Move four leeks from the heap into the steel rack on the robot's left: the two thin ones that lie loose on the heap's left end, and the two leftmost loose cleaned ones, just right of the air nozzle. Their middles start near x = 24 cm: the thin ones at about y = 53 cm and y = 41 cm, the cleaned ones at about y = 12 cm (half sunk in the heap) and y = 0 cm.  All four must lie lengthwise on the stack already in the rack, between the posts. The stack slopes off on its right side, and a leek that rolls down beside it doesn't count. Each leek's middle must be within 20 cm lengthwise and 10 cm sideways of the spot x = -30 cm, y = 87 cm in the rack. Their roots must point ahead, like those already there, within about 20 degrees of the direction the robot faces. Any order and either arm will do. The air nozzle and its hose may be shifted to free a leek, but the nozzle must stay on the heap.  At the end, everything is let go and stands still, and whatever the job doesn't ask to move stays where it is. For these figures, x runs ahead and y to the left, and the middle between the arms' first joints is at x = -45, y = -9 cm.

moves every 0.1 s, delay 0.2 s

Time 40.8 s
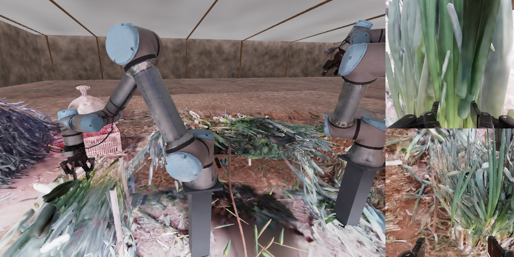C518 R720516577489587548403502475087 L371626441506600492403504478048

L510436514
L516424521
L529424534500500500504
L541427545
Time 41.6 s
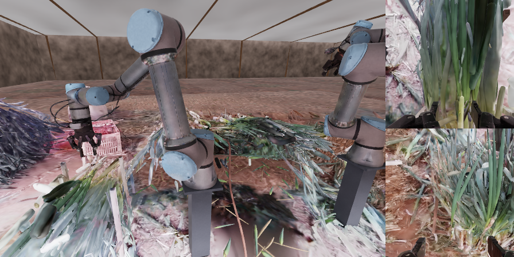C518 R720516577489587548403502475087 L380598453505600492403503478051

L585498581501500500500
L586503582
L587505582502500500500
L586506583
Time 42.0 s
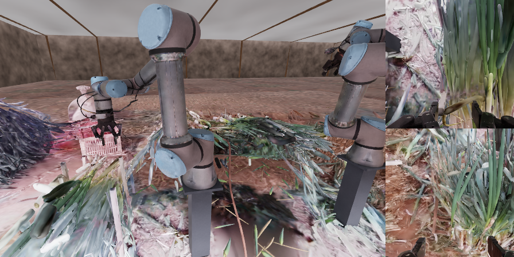C518 R720516577489587548403502475087 L398594472504600493402503478052

L586506583
L587506583501500501500
L587507583
L587507583501500501500
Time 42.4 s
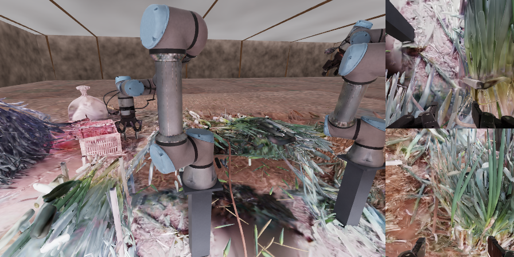C518 R720516577489587548403502475087 L418595493504600494402503479052

L587507583
L587506583
L587507582501500500500
L587506583
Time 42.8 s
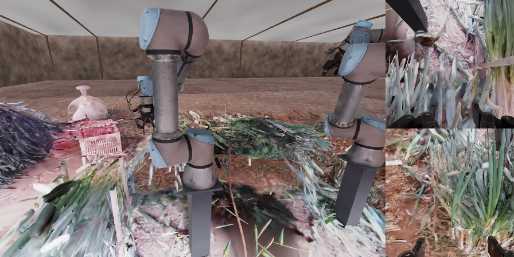C518 R720516577489587548403502475087 L439596514503600495402502479052

L587506584502500501500
L587506584
L587506584
L587506584
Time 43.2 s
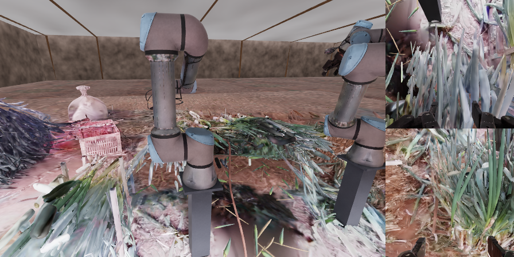C518 R720516577489587548403502475087 L459597534502600496402502479052

L587507584501500501500
L587507584
L587507584
L587507584502500501500
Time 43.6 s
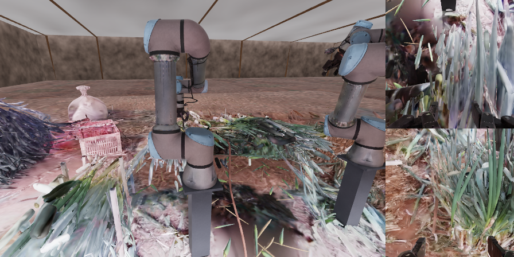C518 R720516577489587548403502475087 L479598555502600497402501479052

L586507584
L586507583
L586507583
L586508583
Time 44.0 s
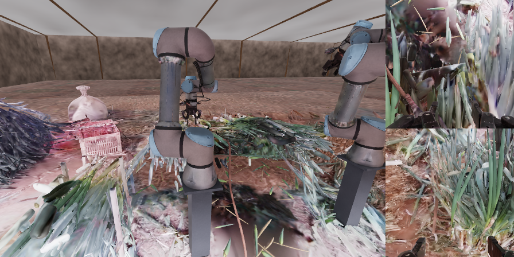C518 R720516577489587548403502475087 L499599576501600498402501479052

L579507576501500501500
L573507570
L557506554
L544506541
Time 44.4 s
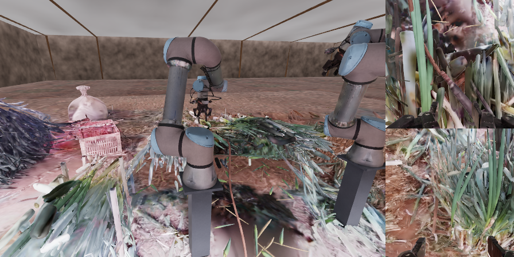C518 R720516577489587548403502475087 L519600596501600499402500479052

L528505526
L517504515
L509503508
L504503504
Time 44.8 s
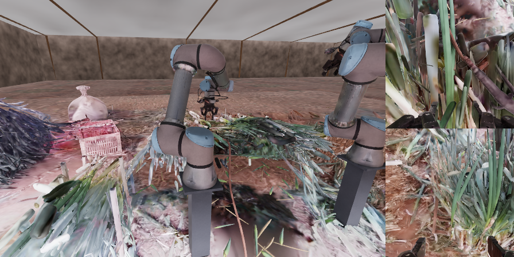C518 R720516577489587548403502475087 L530601607500600500402500479052

L502503501
L500502499
L499501498
L498500498
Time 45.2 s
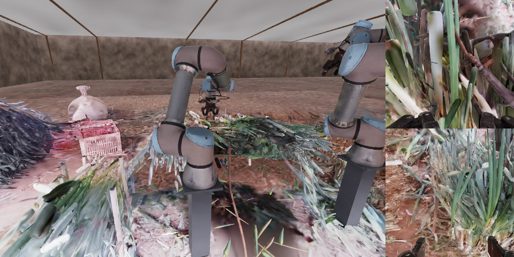C518 R720516577489587548403502475087 L532602609500600500402500479052

L498500498
L498500498
hold
L499498500
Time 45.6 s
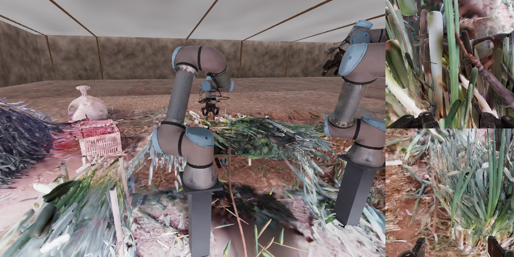C518 R720516577489587548403502475087 L532602609500600499402500479052

L499498501
hold
hold
hold
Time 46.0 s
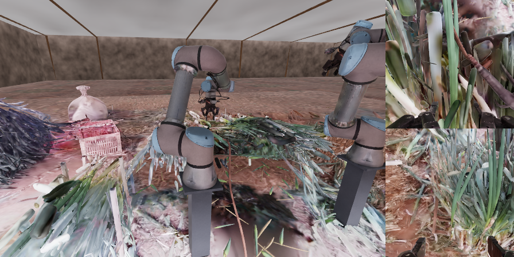C518 R720516577489587548403502475087 L532602608500600500402500479052

hold
L502506496500500500477
L503512491500500500477
L504527480500500500477
L506541469
L507548464500500500488
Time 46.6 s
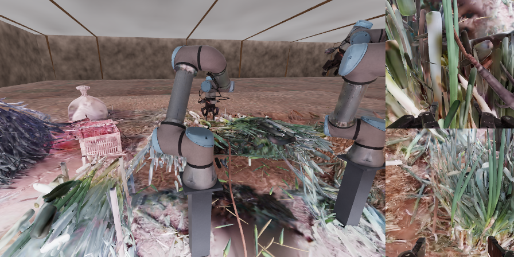C518 R720516577489587548403502475087 L532603608500600500402500479047

L507552462
L506546470
L504540478
L503533486
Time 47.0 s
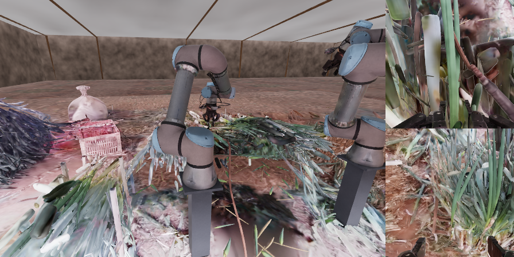C518 R720516577489587548403502475087 L533613601500600500402500479029

L502529491
L501522494
L501515496
L498511500500500500492
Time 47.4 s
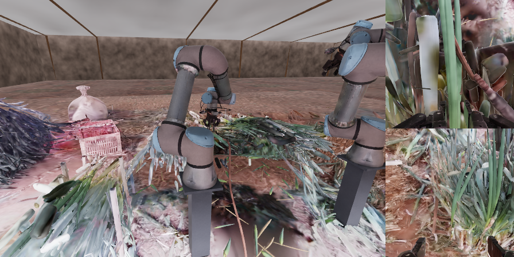C518 R720516577489587548403502475087 L534621597500600500402500479029

L495509503500500500492
L492509506500500500492
L490509509
L489510511
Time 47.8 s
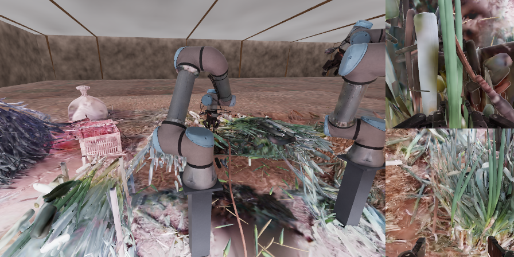C518 R720516577489587548403502475087 L534624597500600500402500479026

L488511511
L489511512
L490511513
L492510514
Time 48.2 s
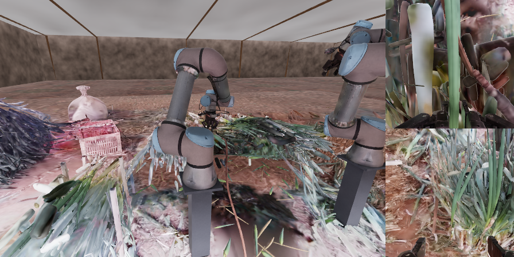C518 R720516577489587548403502475087 L532625599500600501402500479021

L494510514
L496508510
L497506506
L499505503
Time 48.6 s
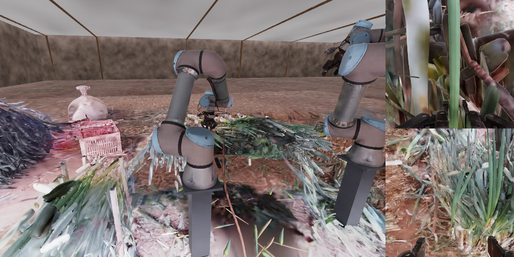C518 R720516577489587548403502475087 L530627603500600501402500479021

L499503501
L500503500499500500478
L500502499499500500478
L500501499499500500478
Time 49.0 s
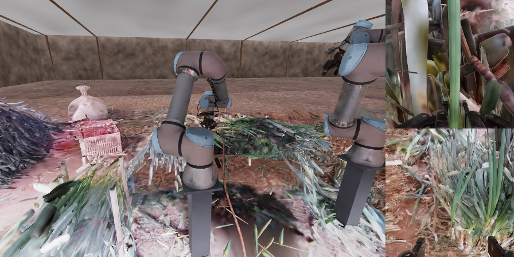C518 R720516577489587548403502475087 L529628604500600501402500479021

hold
L500500499500500500486
L500500499500500500486
L500500499500500500486
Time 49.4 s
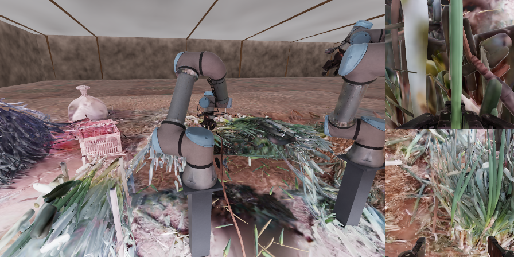C518 R720516577489587548403502475087 L529629604500600500402500479014

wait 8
L500493501
L499487501
L498479508
L496471516502500500490
L493469535505500501490
L489470549506500501490
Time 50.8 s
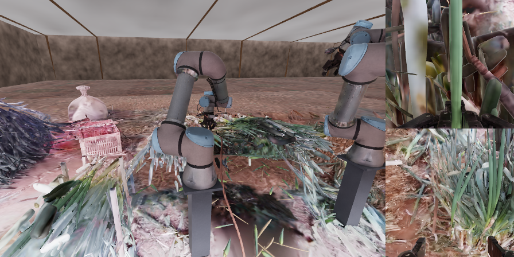C518 R720516577489587548403502475087 L529627604500600499402500479014

L486471562508500502490
L484473569508500502490
L483470573509500502490
L482467576510500502490
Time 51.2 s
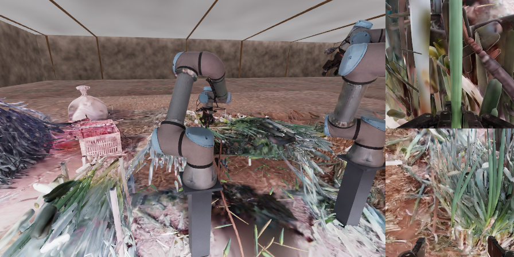C518 R720516577489587548403502475087 L526620614499600503402500479013

L478457568510500502490
L474449560510500502490
L470440535507500501490
L467434513504500501490
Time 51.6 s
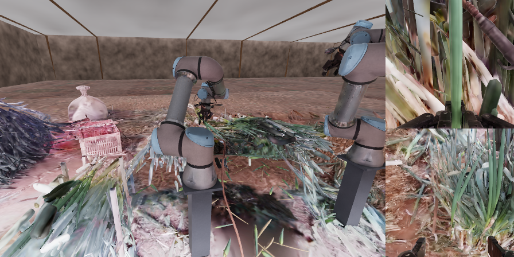C518 R720516577489587548403502475087 L522612631497599511402500479013

L467433494501500500490
L467431482
L473443480
L479454481499500499490
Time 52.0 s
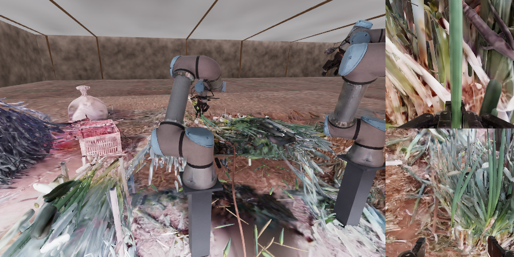C518 R720516577489587548403502475087 L514599635497599514402500479013

L486470486
L491481492
L495489496
L497493498
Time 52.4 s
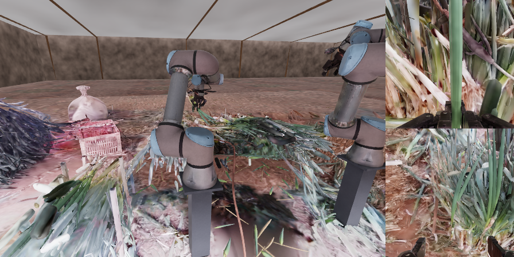C518 R720516577489587548403502475087 L509587631497599514402500479013

L499495500
L499496501
L500497501
L500498501
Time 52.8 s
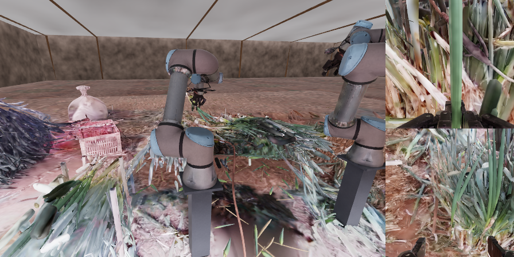C518 R720516577489587548403502475087 L508586630497599513402500479013

L500498501
L500498501
hold
hold
hold
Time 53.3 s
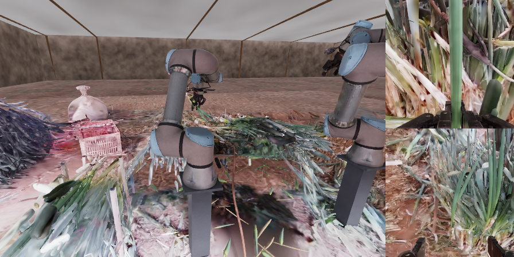C518 R720516577489587548403502475087 L508585630497599513402500479013

hold
L494501496
L488500492
L471500480
L455500469
L434499455
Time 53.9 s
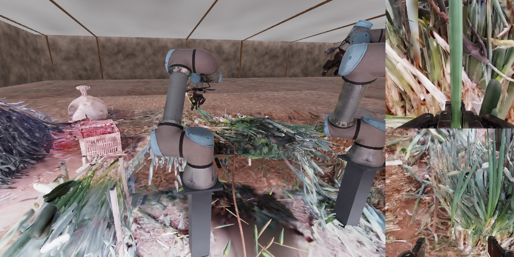C518 R720516577489587548403502475087 L507584630497599514402500479013

L418499445
L406498436
L399498431
L396498428
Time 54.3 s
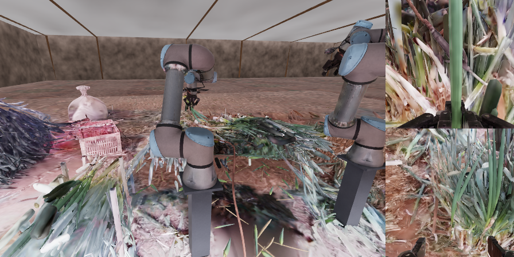C518 R720516577489587548403502475087 L493584620497599514402500479013

L395498426
L396498423
L398498420
L402499416
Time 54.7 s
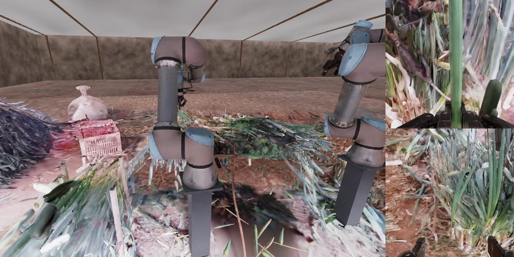C518 R720516577489587548403502475087 L468583604497599514402500479013

L405499412
L410500407
L414500403
L420501398499500499490
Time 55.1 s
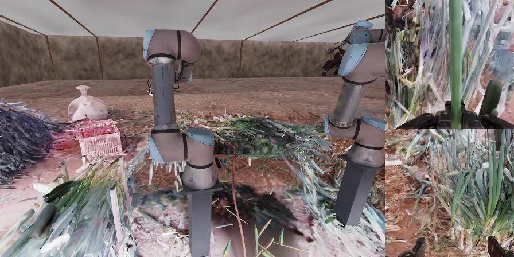C518 R720516577489587548403502475087 L444582584497599514402500479013

L424501395499500497490
L431502390498500495490
L436502387498500493490
L443503383497500492490
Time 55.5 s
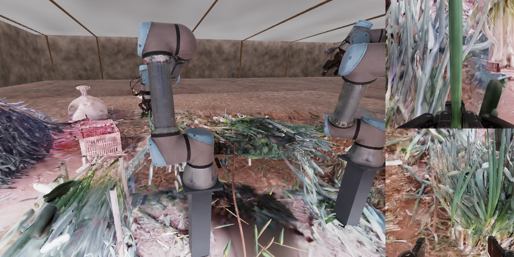C518 R720516577489587548403502475087 L423582560498599513402501479013

L449503381497500492490
L455504378497500491490
L461504376497500491490
L466505374497500491490
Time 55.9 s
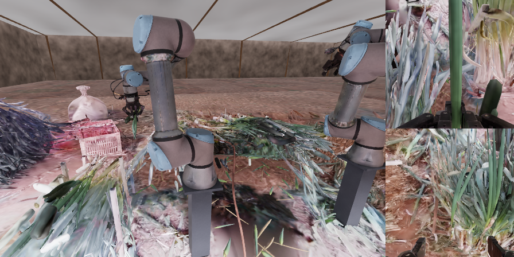C518 R720516577489587548403502475087 L409582532504599512403506479013

L470505373497500491490
L473505373497500491490
L475505372497500491490
L476505372497500491490
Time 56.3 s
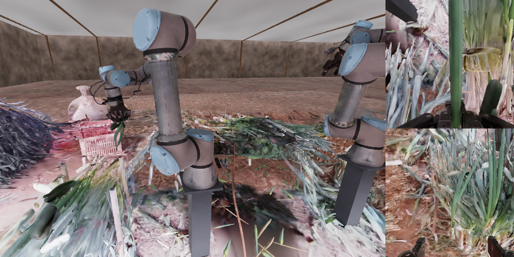C518 R720516577489587548403502475087 L399582502511599509403513478013

L477505372497500491490
L477504373498500491490
L476504373498500492490
L476507373498500492490
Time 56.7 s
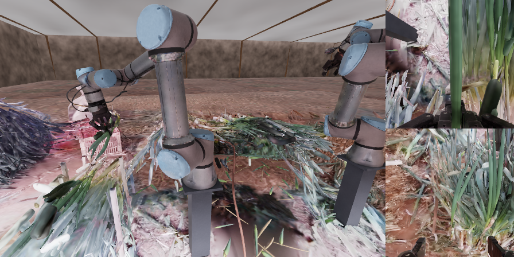C518 R720516577489587548403502475087 L393583471518598507404519478013

L476510373498500492490
L477521377497501491490
L478532381497501491490
L483552405498501492490
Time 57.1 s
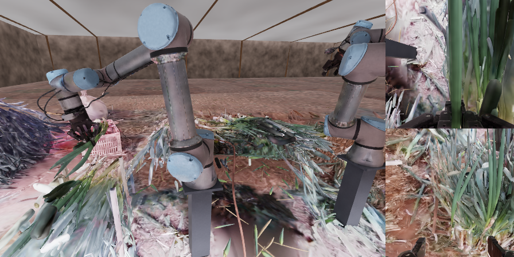C518 R720516577489587548403502475087 L387584441524597505406524478013

L488570429498500494490
L493578455499500496490
L496582475
L500572487
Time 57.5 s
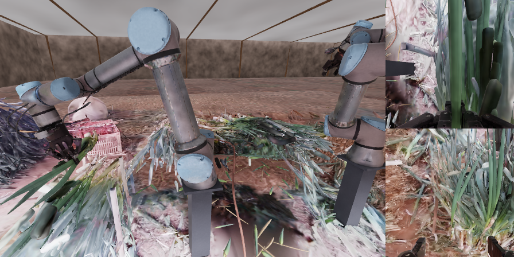C518 R720516577489587548403502475087 L382595417530595503407530478013

L502561494
L503548497
L503539498
L503527499
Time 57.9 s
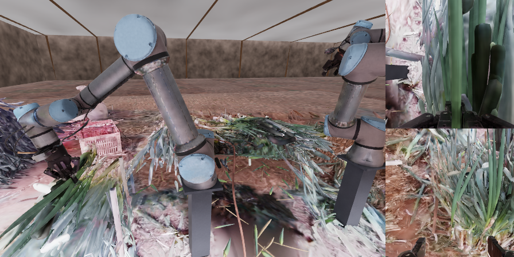C518 R720516577489587548403502475087 L381612413531595503407531478013

L502518499
L502511499
L502507500
L503505500
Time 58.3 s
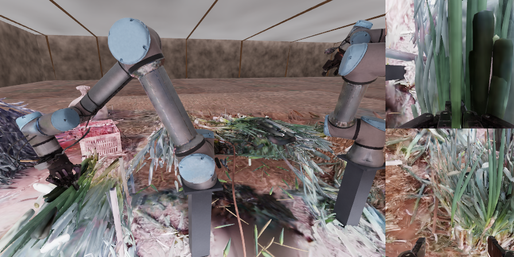C518 R720516577489587548403502475087 L381619412531595503407531478013

L503504500
L503503500
L502502500
hold
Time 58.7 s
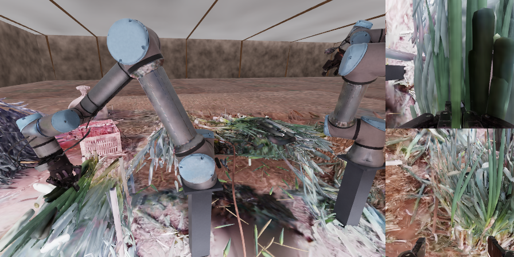C518 R720516577489587548403502475087 L382620412531595503408531478013

hold
hold
L500499500500500501522
L499498500500500501522
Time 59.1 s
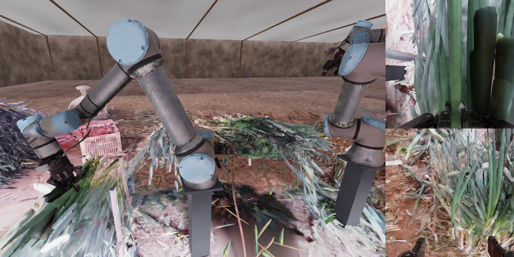C518 R720516577489587548403502475087 L382620412532595503408531478013

L499497500500500501522
L499496500500500501522
L499490500500500500517
L499485500
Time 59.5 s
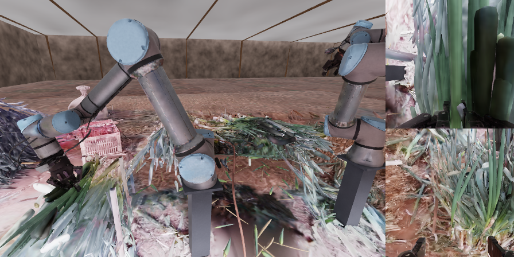C518 R720516577489587548403502475087 L382620412531595503408531478026

L500470501
L498455502
L497442507500500504540
L496432512500500507540
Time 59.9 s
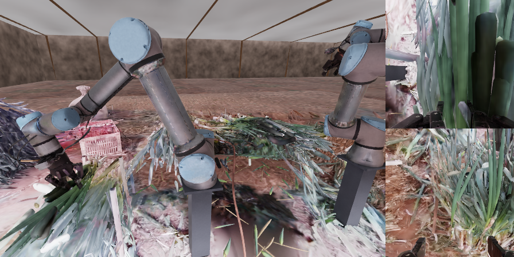C518 R720516577489587548403502475087 L382617412531595503408531478035

L494425522499500514540
L492421531499501520540
L491423535498501523540
L491428538498501524527
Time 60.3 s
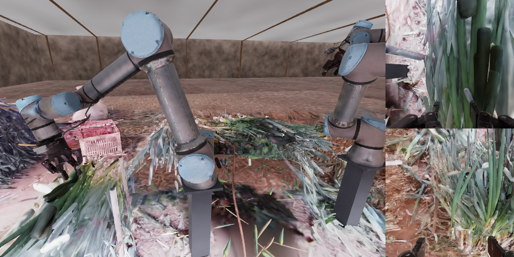C518 R720516577489587548403502475087 L381602415526596503406526478053

L492441532498501521513
L494454526499500517512
L496470517500500511505
L497482510500500507500
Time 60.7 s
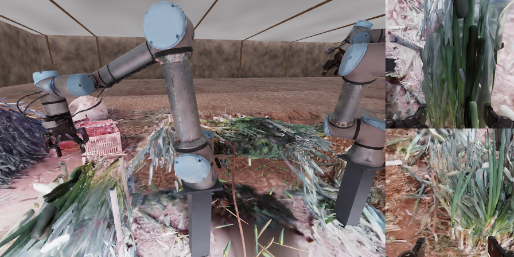C518 R720516577489587548403502475087 L379585423508600500403508478085

L499490506500500503500
L499495503
L500498501
L500499501
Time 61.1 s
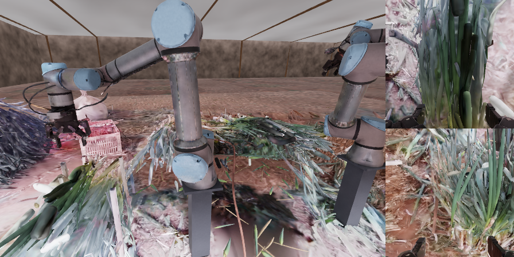C518 R720516577489587548403502475087 L378579426500600500402500478087

hold
hold
hold
hold
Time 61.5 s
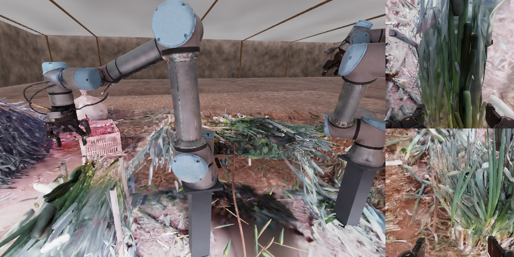C518 R720516577489587548403502475087 L378579427500600500402500478087

hold
hold
hold
hold
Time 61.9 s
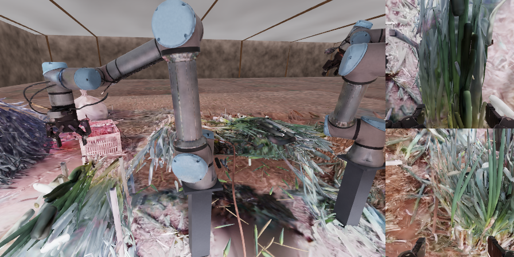C518 R720516577489587548403502475087 L378579427500600500402500478087

hold
hold
hold
hold
